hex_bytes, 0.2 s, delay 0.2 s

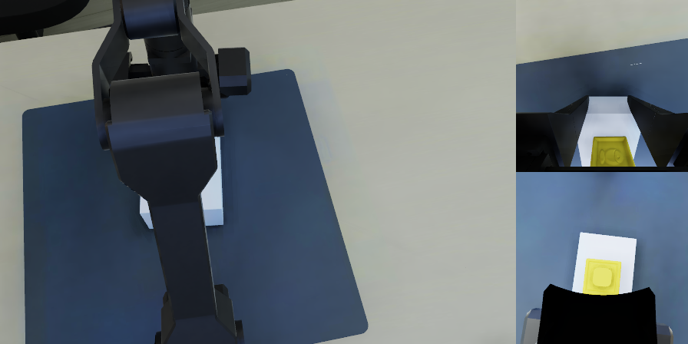R -98 661 465, 0 100 -1, 100 0 6, 58. Camera 702, 1 87 48, 100 -1 0

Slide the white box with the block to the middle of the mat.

7508197F2803807876524
